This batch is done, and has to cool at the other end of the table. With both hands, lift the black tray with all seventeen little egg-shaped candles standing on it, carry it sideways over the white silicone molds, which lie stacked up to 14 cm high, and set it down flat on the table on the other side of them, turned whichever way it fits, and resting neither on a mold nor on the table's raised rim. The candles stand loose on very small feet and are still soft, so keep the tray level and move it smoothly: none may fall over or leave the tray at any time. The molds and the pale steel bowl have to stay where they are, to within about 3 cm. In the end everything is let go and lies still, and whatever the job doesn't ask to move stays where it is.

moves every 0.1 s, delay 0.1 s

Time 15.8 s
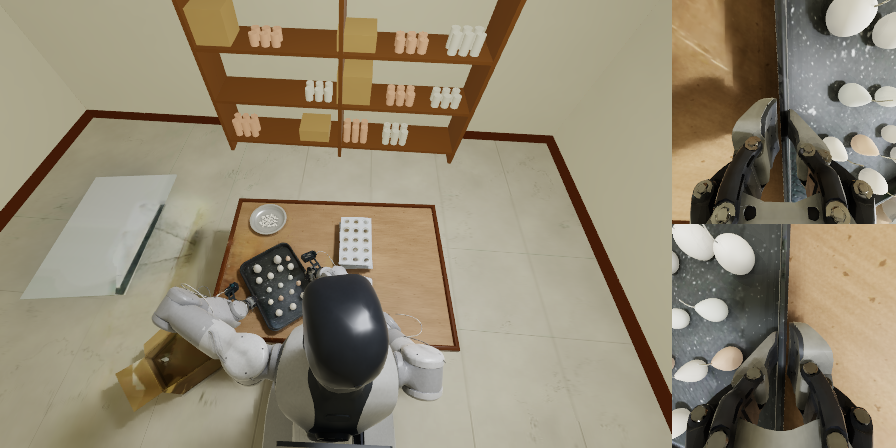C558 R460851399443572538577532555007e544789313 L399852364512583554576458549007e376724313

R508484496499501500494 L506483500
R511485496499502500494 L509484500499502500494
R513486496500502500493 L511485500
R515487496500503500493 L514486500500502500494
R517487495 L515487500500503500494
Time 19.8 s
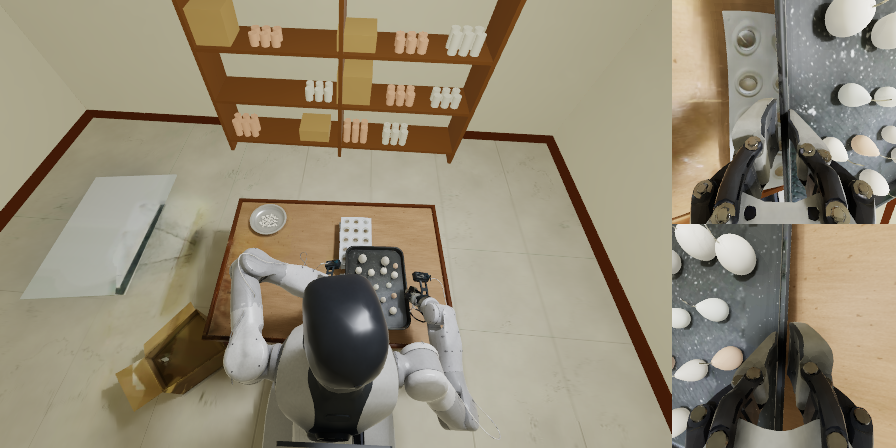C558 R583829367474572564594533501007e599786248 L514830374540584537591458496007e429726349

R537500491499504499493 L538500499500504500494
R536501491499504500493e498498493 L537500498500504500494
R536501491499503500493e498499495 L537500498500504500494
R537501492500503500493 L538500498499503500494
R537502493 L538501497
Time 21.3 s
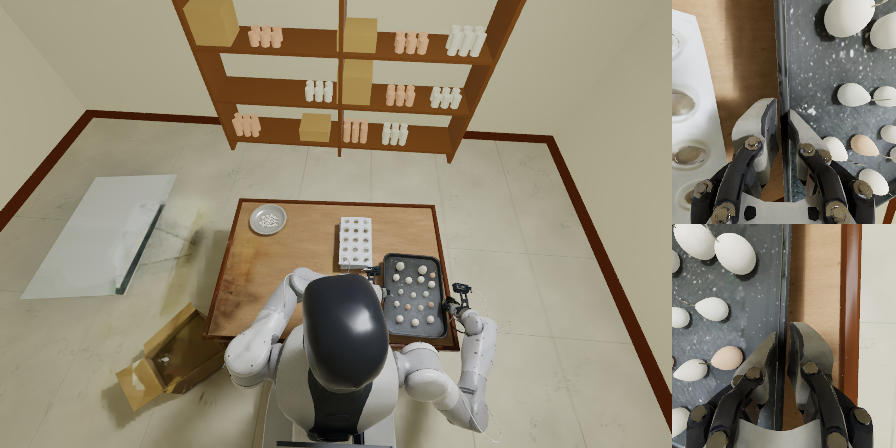C558 R627845361477572565595532498007e605782252 L557845371542583536590458493007e467747339

R508525500500498500493 L508525493499498500494
R505522500 L505523494
R503514500 L503515495e503518489
R502512500 L502513496e501517490
R501511500499499500493 L501513495499499500494
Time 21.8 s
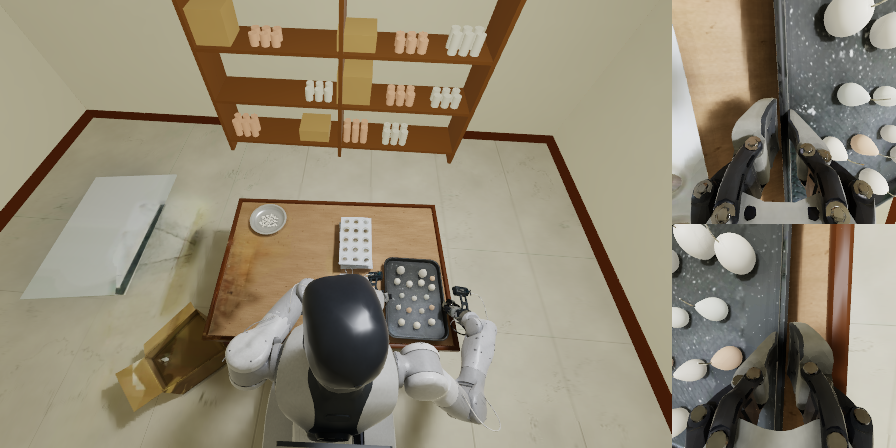C558 R629853361476572565595532499007e605784256 L559853370541583537590458494007e471754334

R501510500 L501511495
R501508500 L501509496
R501508499 L501508496
R500507499 L501508496
R500507499 L501507497e500510493
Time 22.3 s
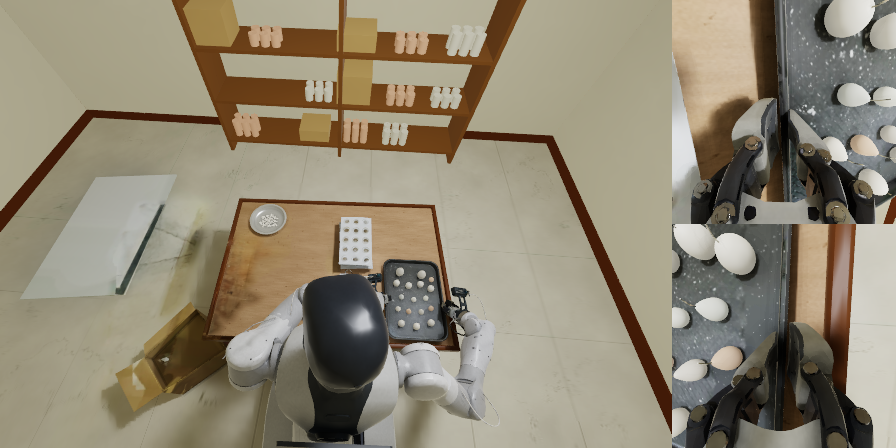C558 R629857361475573564595532500007e605784258 L559857369541583537590458495007e472758331

R500507499 L501507497e499511493
R500506499 L500507495
R500505500 L500506495
R501503500 L501503496
R501502499 L501502496
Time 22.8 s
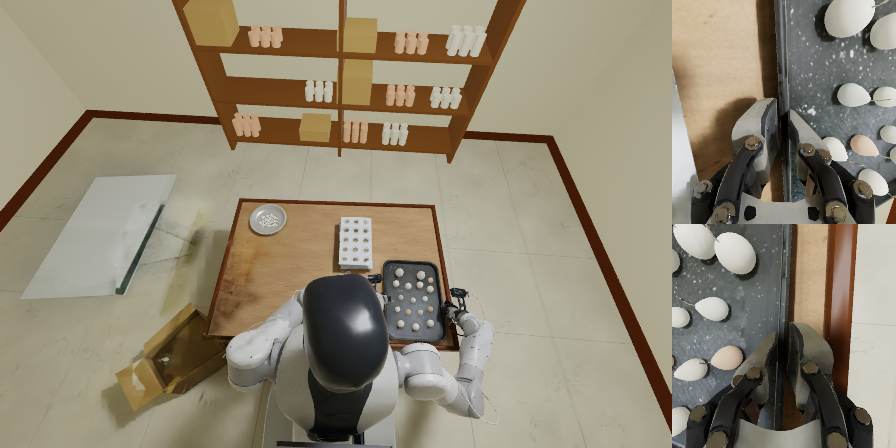C558 R629859362475573564595532500007e605785259 L559859370541583538590458495007e472761329

R501502499 L501502496
R501501499 L501502496
L501502496
L501502496
L501502496
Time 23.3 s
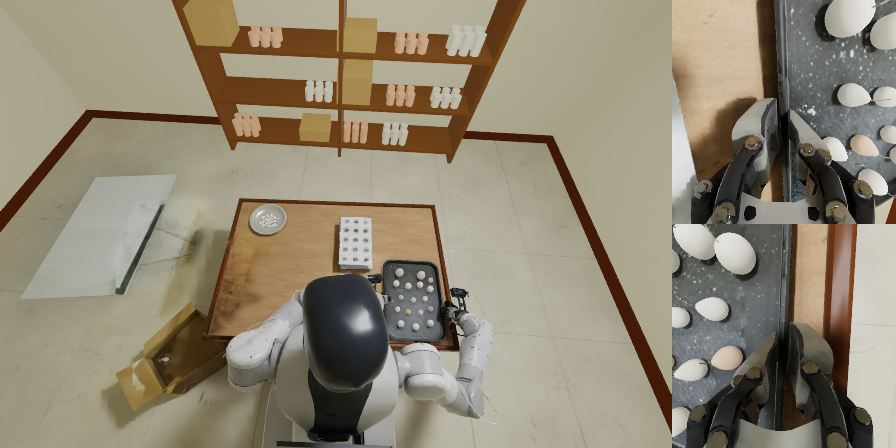C558 R629859362475573564595532500007e605785259 L559859369541583537591458495007e472761328

L501501497
L501501497
L501500498
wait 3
R500501500500500500507 L500501499500500500507
R500502500 L500502499
R500502500500500500514 L500502500500500500514
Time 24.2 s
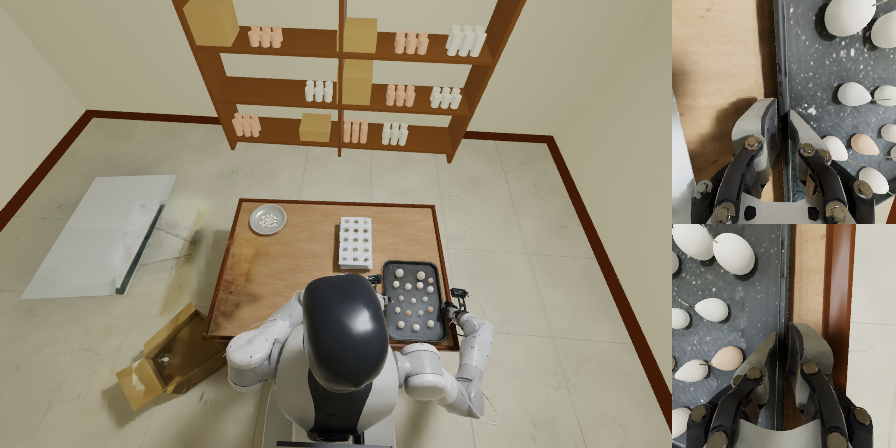C558 R629859361475573564595532499007e605785259 L559860369541583537591458495007e472761328

R499502500
R498502500
R498501500501500500495 L499501501500499500495
R498500501 Le497506497
R498499500500500500504 L500499501500499500504e497506497
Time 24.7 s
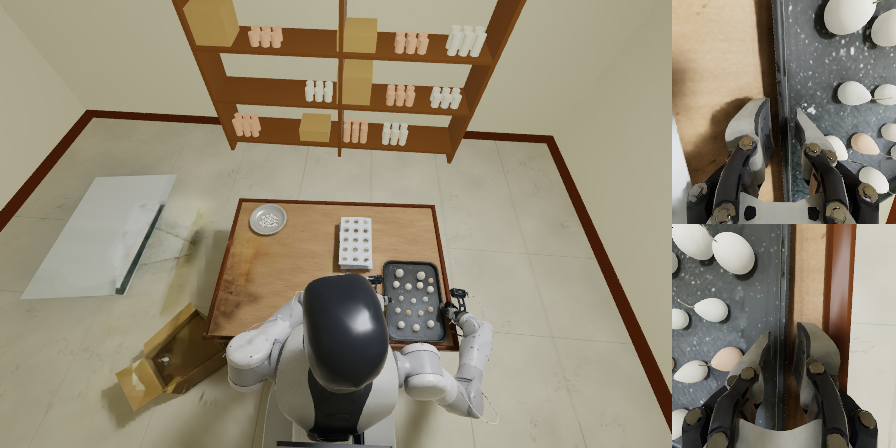C558 R629859361476573564595532500015e605785259 L560859368541583538591458493015e472761328

R501496500500500500508 L497498500498498500508
R503494499500500501506 L496494502500500500505
R505489500 L495488503
R506486500 L494484503
R505482500 L496480503
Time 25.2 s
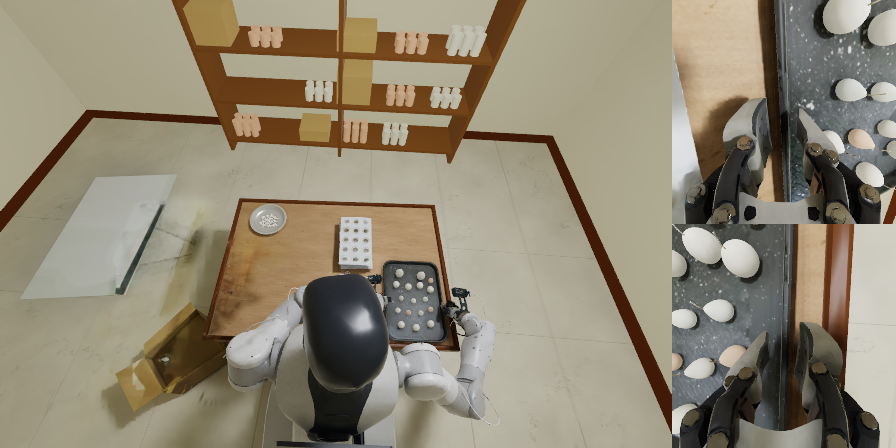C558 R630855361475572564594533500022e606784257 L558856368541584536591458496022e468761331

R504479499 L498477503
R502476500 L499474503e486495509
R502475500 L500472503e487495509
R501474500 L501471503
R501474500 L502470504
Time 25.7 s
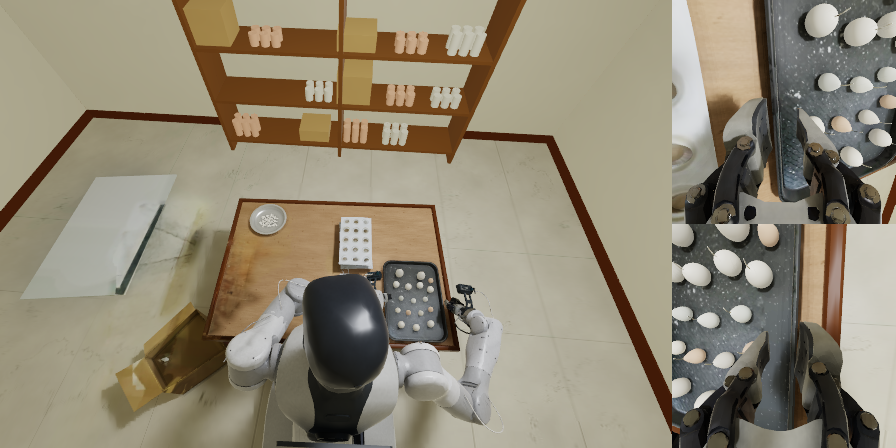C558 R631843361475572564594533500022e608781254 L557844368541584536591458496022e462758336

R501476500 L501472504
R501478500 L501475504
R501484500 L500481505
R501489500 L501485505e500487507
R500495500 L500491505e501489505
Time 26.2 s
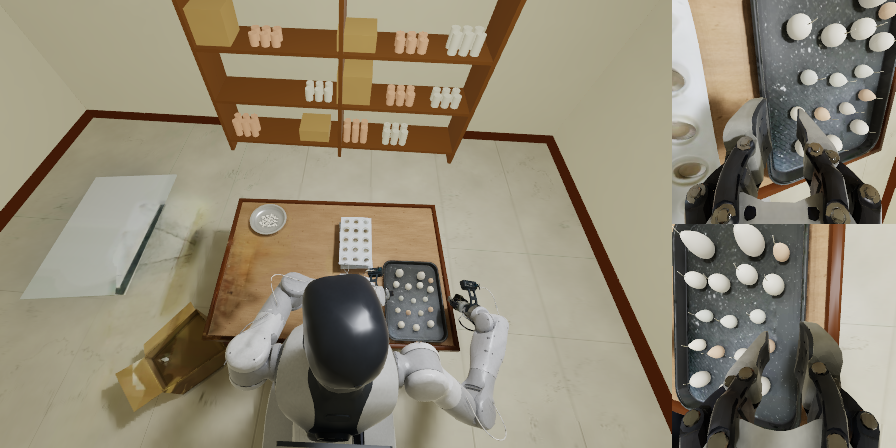C558 R631833361475572564594533500022e609779252 L557835367541584535590457497022e459754339

L500494506
L501497502
L501498502
L501498503
L501498503
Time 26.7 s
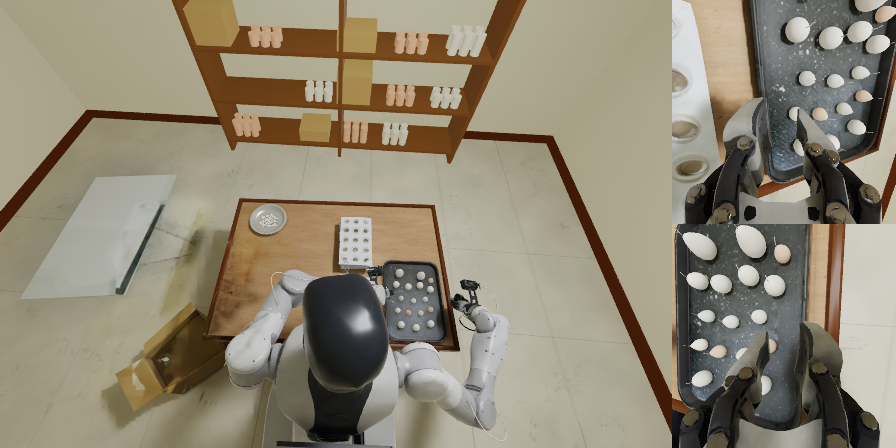C558 R631833361475572564594533500022e609778252 L557834368541584536591458495022e459751341

L501498502
hold
hold
hold
hold
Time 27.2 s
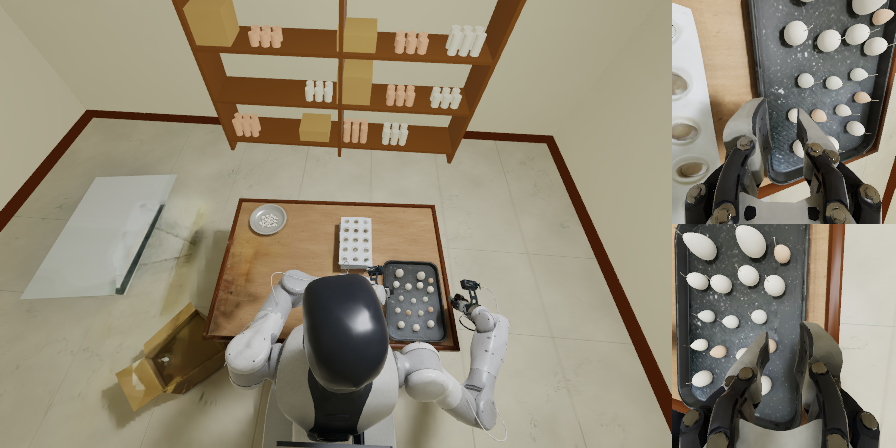C558 R631833361475572564594533500022e609778252 L557833369541583537590458495022e459751340

hold
hold
hold
hold
hold
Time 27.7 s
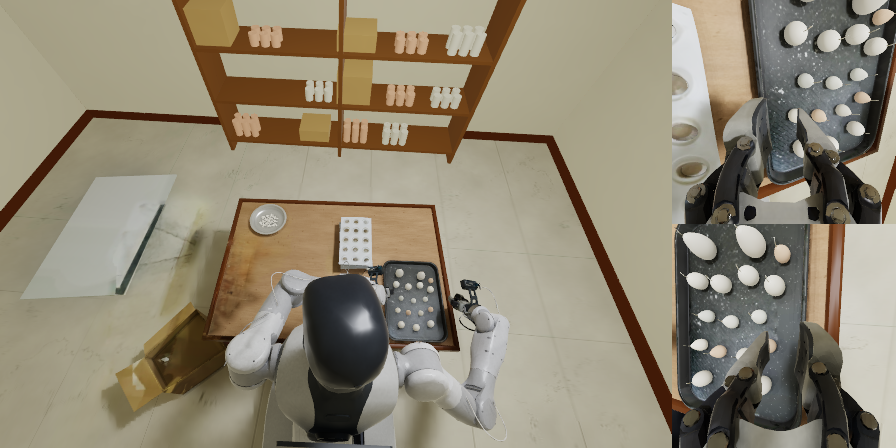C558 R631833361475572564594533500022e609778252 L557833369541583537590458495022e459751340

hold
hold
hold
hold
hold
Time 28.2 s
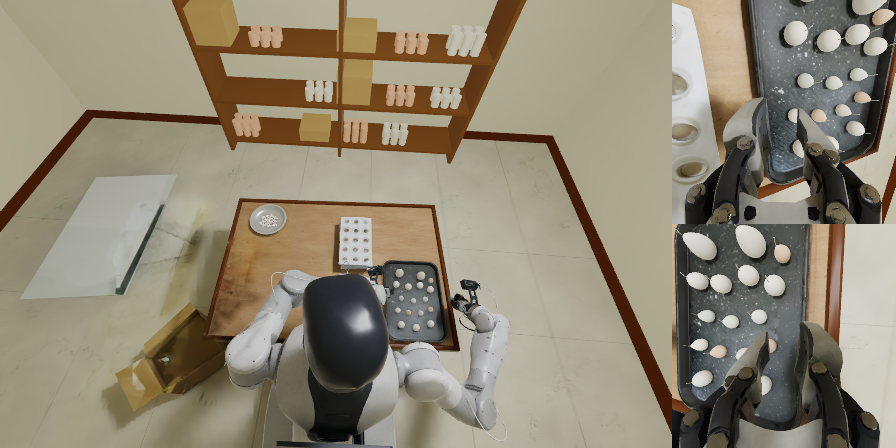C558 R631833361475572564594533500022e609778252 L558833369541583537590458495022e459751340

done
